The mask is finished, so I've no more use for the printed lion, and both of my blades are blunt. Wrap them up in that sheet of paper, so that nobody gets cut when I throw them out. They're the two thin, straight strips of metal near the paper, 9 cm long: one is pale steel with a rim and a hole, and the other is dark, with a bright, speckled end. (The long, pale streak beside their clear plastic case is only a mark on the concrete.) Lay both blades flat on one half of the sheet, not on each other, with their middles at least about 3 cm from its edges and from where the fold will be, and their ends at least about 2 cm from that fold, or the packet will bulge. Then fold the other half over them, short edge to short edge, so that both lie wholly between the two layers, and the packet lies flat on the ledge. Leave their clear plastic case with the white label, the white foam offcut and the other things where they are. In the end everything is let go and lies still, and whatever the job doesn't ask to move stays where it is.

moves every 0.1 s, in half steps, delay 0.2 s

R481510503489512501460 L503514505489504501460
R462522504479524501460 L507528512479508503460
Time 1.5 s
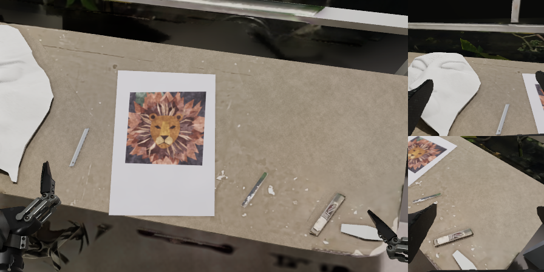C575 R560673274458559569585498553101e594631132 L412671288486529595599502514100e438662128

R438516507479526503460e612448546 L508526519475512502460e433498534
R435518504479524503460 L508526519475512502460e426494538
R438538492469526500465e680422634 L504526518476510504466
R432548484465530499477e633472661 L508528517474510504478
R432550484463532499491e581526670 L510528517475512502491
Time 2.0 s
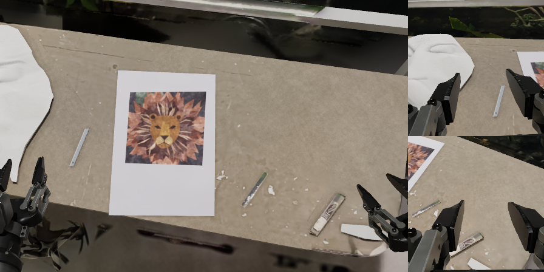C575 R551676277472569567594507532035e606629144 L414680290493549587600506505035e422658136

R429548486463532499500e526574668 L502532515473514509500
R430542492463532499500e476608655 L509538515473514507500e349392578
R428534498467530500500e438620641 L505534514473512507500
R430530506473530501500e418612630 L500532515474512506500
R431526511476526504500 L504532516474512506500e426400594
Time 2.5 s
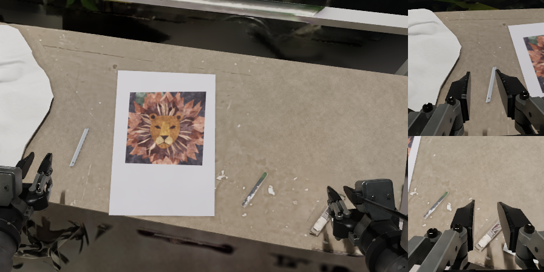C575 R539686275489585551599512502027e616636176 L416688294500568573600506494026e389639151

R439528513476526504500 L496532515473512507500e437396597
R447528513477528502500e578350800 L496530515473512507500
R475534516475530491500e546328787 L495530517474510506500
R479540517473534491500e485366723 L495532517474510506500
R477538523475536491500e452408665 L496532515474512506500
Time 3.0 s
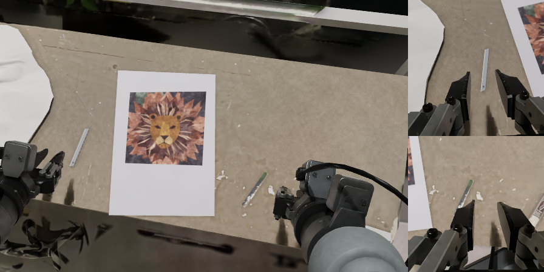C575 R522693275493594533596515477027e611637218 L419697296506584555598504483026e375616174

R471536525477532494500e440448617 L492530514474512506500
R465534524480528497500 L490530516476510506500
R469532517482526499500 L488526515478508507500
R481524509486518498500 L487520509484506506500e525440569
R489524510492510498500 L485516509490504506500
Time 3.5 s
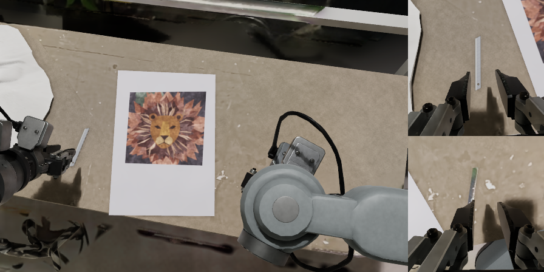C575 R513702277502599512587505450027e602622249 L421705299509594534596501473026e376598196

R490524506494508498500e484484523 L490516506495502503500
R491524502496506501500e488476524 L499516504496502501500
R496516507498504499500 L499514504496502501500e520470534
R497514503 L499512502e521462537
R495514503498504499500 L492506506497502503500
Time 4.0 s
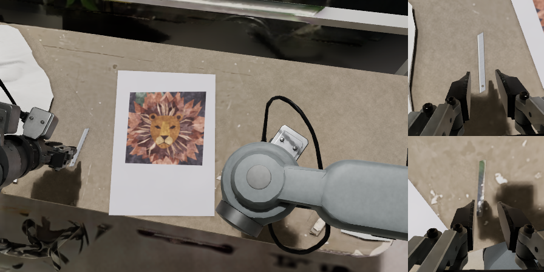C575 R511707278503600507583501444027e596621254 L421709300509596528595500470026e381591206

R495514503498504499500e492482516 L493508502
R496514501496504499500e491478518 L497508503496500501500
R498510506 L499508502e521472528
R497508503500502500500 L502506501e523462531
R498504501 L492500500
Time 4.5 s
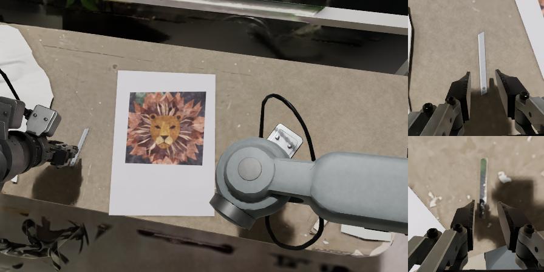C575 R509710278503600505582500443027e594619256 L421711301509596525595499470026e384586211

L492500500
hold
hold
hold
R502506501 L503502505
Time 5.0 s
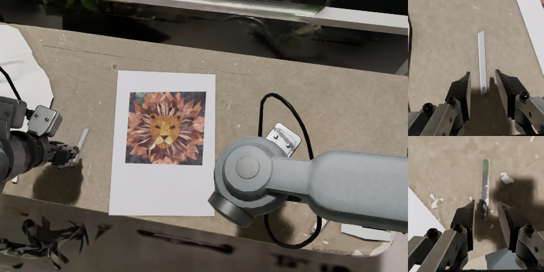C575 R509710278503600505582500442027e594619256 L420711301507596525595501470026e387582215

R503510503 L504506507
R504512501 L504510507e523482525
R504512501 L503510505498502499500e527476530
R504512501e500490506 L494508507
R503512503e500490506 L492508508
R507510506 L498510506
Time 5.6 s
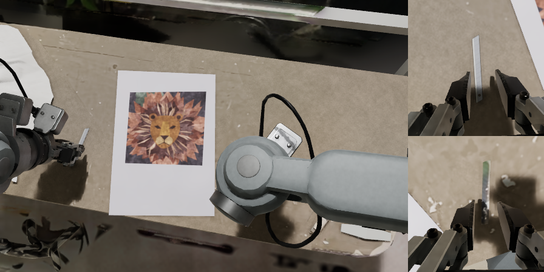C575 R509713279503600505581500442027e594620256 L421713303508597525595500469026e390580218

R507510506 L501514502e522488520
R505512503 L501514502e527484524
R506512502 L495512503
R504512501 L493510502
R502512501 L498512501
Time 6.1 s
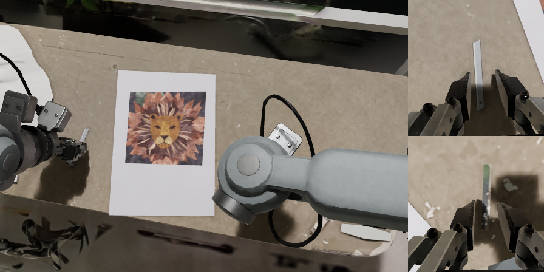C575 R510715280503600505581500442027e594619257 L421715304508597525595500468026e394579222

R502512501 L500512500e517494515
R502510501 L498510499e519490515
R502508501 L494506498
R500508500 L494506500
R500508500 L498506499
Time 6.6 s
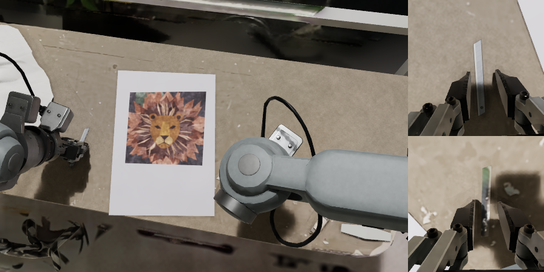C575 R511717280503600505581500442027e594620256 L422718305508597524595500468026e397579225

R501508498 L499508498
R501506498 L499508498e512496509
R500500500 L500500500
L500500500
R500498500
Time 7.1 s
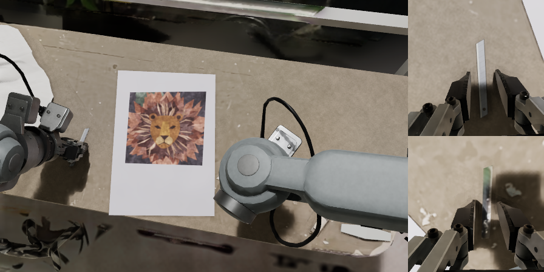C575 R510718280503600505581500442026e593620256 L422719305508597525595500469026e398579225

hold
L495504495
L494506492
L496508493
L497508495
L498510493
L500500500
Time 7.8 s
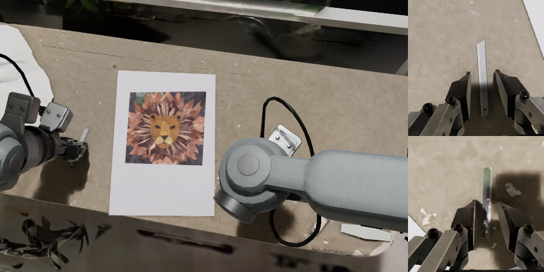C575 R510718280503600505581500442026e593620256 L421719305508596525595500469026e399578226

hold
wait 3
R500502500500500500493 L500502500500500500492
R500504500500500500493 L500504500500500500492
R500504500500500500494 L498504499500500500494
L499502498
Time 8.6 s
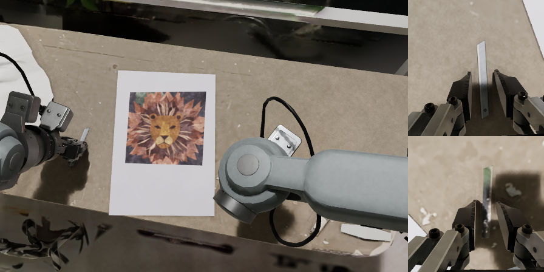C575 R510718280503600505581500442021e593620256 L421719305508597525595500469020e399578226

hold
hold
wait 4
R502500499500500500481 L499502498500500500481
R502500499500500500481 L499502498500500500481
R502500499500500500489 L498502499500500500489
